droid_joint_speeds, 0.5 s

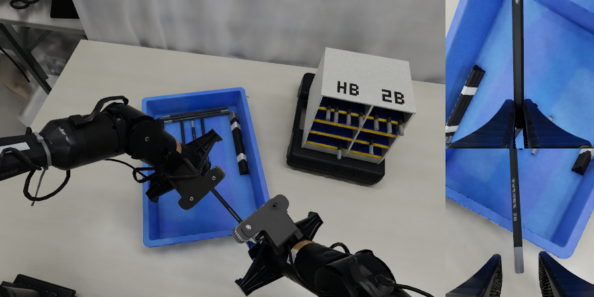R joints 39 79 -35 16 22 -24, 208 -78 125, 30 41 -86, 81 -59 0, 29. L joints -33 101 -62 -18 38 107, 300 56 118, 20 -32 -93, -76 55 -35, 7. Camera 82 -42 654, 47 12 -87, 24 -97 0

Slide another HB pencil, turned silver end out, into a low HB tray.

[0.00, 0.02, 0.03, 0.04, -0.05, -0.04, 0.70, 0.00, 0.00, 0.00, 0.00, 0.00, 0.00, 1.00]
